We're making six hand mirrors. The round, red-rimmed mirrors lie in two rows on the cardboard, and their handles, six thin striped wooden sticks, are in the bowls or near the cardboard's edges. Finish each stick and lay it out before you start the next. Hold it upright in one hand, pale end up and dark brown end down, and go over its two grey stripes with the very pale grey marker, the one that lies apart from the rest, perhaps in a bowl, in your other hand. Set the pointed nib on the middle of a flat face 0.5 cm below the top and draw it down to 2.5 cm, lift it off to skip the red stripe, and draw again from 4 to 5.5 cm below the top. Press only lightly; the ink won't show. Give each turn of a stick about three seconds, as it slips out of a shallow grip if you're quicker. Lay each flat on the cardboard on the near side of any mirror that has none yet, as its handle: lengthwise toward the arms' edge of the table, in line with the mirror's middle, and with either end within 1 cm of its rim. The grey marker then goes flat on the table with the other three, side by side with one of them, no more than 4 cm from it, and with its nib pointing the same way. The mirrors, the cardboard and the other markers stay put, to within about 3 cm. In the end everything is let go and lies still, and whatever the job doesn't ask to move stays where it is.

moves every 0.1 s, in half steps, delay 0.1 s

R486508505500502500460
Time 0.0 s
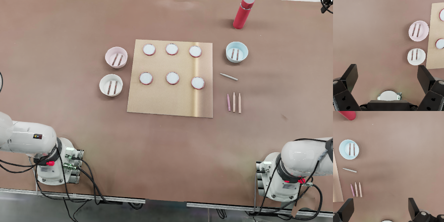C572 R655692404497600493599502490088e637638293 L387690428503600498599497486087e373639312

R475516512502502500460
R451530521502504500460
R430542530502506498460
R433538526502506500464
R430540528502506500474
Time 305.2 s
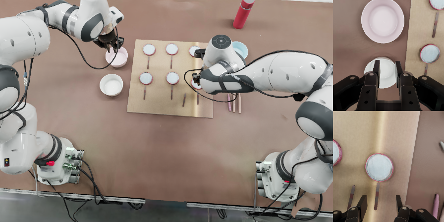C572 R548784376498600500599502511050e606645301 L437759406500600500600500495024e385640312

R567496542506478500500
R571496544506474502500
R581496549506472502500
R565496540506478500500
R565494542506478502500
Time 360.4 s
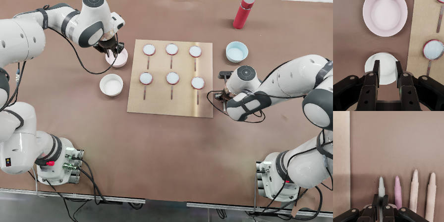C572 R576806362500600506600500501009e612645306 L437760401497600501600503497024e380639311

L501490482500504494500
L503492482500502494500
L503492486500502494500
L503496492
hold
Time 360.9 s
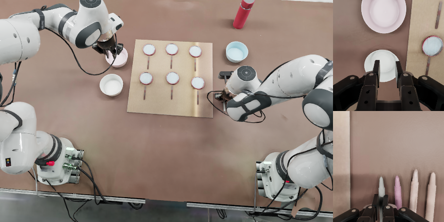C572 R576806362500600506600500501009e612645306 L437759399499600500600501495024e376639311

L502502504
L502504506
L502504508
L500504508
L500504508
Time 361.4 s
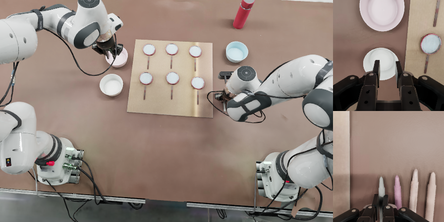C572 R577806361500600506600500501009e612645306 L437759398500600500600500495024e375638310

R500496502 L499504508
R498496502 L498506506
R498496504 L498506506
R498496502 L500504504
L500504502
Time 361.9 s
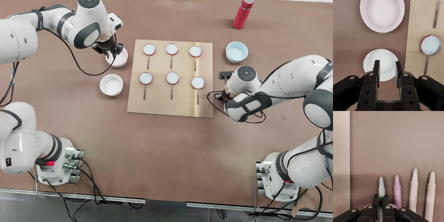C572 R577805361500600506600500501009e612645306 L437759398500600501600500495024e375638310

hold
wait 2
L502496502
L502496502
L502496502
R502502500500500500514 L502496502
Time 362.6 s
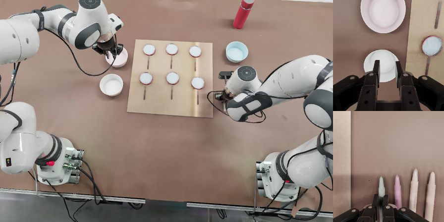C572 R576805361500600507600500501009e612645306 L437760399499600501600501495024e376638311

R500500500500500500510
R500500500500500500510
hold
hold
hold
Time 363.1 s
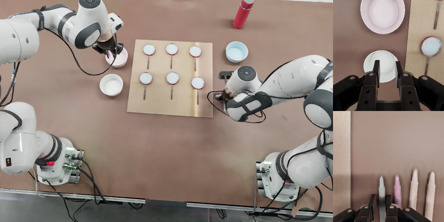C572 R577805361500600506600500501019e612644306 L437759399499600502600501495024e376638311

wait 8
R500496502
R500490502
R500468500
R500446502
R502414502
R504392500
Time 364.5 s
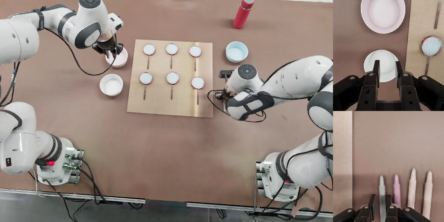C572 R577801361500600506600500501019e615643302 L437759399499600501600501495024e376638311

R516378495
R525376490
R547384485
R561394484
R579406483
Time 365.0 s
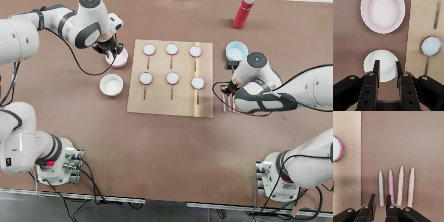C572 R580781361500600505600500501019e630637285 L437759399499600501600501496024e376638311

R589416484
R583432489
R572444492
R544464495
R524480501
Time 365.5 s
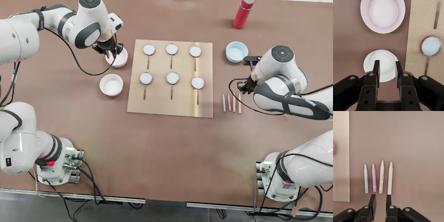C572 R594767358500600505600500501019e644637268 L437759399499600501600501496024e376638311

R510492505
R505498510
R505498512
R505498514
R505496512
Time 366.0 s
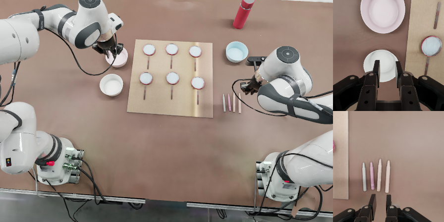C572 R596765357499600505600501502019e647638264 L437759399499600501600501496024e376638311

R503496512
R499498510
R497498508
R496498506
R496500504
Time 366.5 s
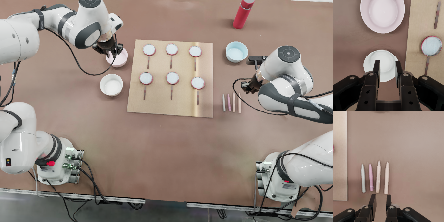C572 R597765358499600506600500501019e647638263 L437759399499600501600501495024e376638311

R498500502
R498502502
hold
hold
hold
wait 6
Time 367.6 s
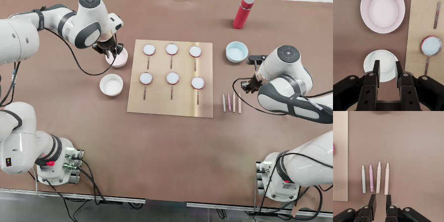C572 R597765358499600507600500501019e647638264 L437759399499600501600501495024e376638311

hold
hold
hold
hold
hold
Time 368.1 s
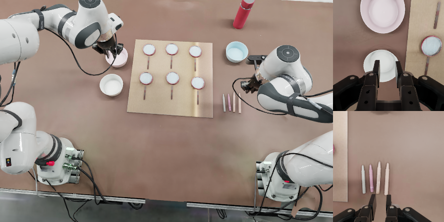C572 R597765358500600507600500501019e646638264 L437759399499600501600501495024e376638311

hold
hold
hold
